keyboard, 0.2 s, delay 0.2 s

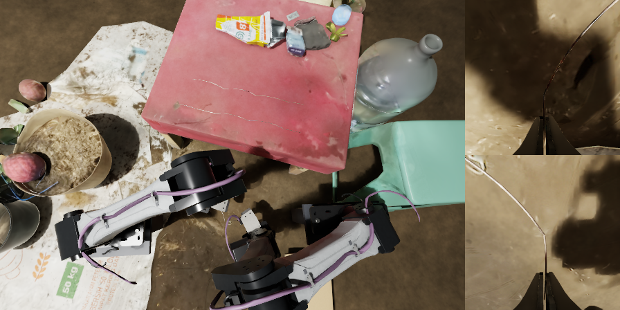R 111 830 -117, 1 100 0, 84 -1 54, 2. L -89 833 18, -2 100 0, -27 -1 -96, 1. Camera 563, 2 97 23, 100 -2 0

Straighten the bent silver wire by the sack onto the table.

R> d1 s1 x2 L> x1
